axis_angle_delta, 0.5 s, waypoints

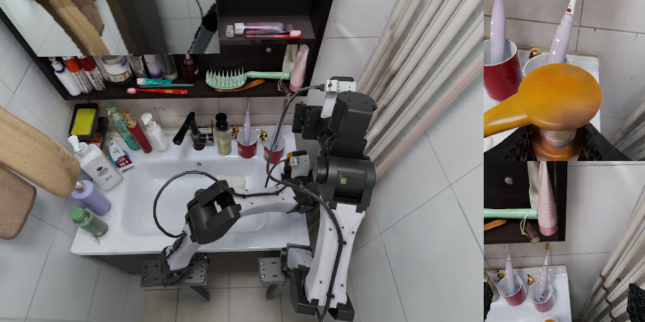R 265 -222 483, 93 -8 -37, -9 -100 0, 94. L 308 -201 168, 93 10 -34, 12 -99 4, 30. Camera -160 -32 946, 53 -1 -85, -2 -100 -1

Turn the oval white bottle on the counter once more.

right position: 0.1 0.0 0.1; rotation: 0.23 0.77 0.60 0.5; gripper: 9.4
left position: -0.2 0.7 -0.5; rotation: 0.95 0.31 0.08 3.0; gripper: 2.1
